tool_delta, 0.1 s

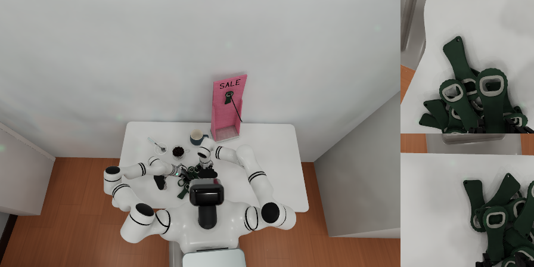R 10 1328 432, -1 100 1, -100 -1 -1, 41. L -84 1336 404, 42 90 11, -48 12 87, 34. Camera 1411, -1 89 46, 100 1 0

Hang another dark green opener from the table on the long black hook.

R516484518500504500499 L495502466502500485466
